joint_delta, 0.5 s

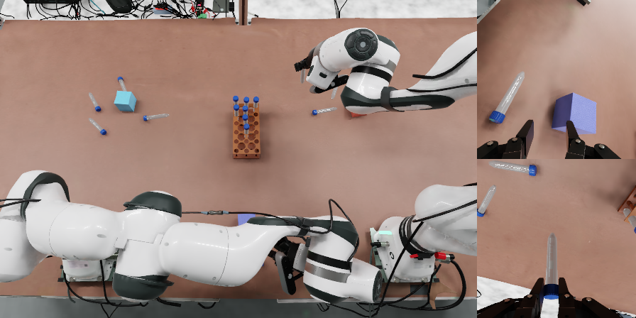R joints -29 8 59 -131 -51 162 -130, 548 -200 243, 51 15 -85, -37 93 -6, 20. L joints -100 64 0 -49 12 70 145, -34 -62 96, 29 63 -71, 83 21 52, 42. Camera -91 18 1045, 35 1 -94, 0 -100 -1

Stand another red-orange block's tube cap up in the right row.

R585543450515325565617480 L535516426512484517590500
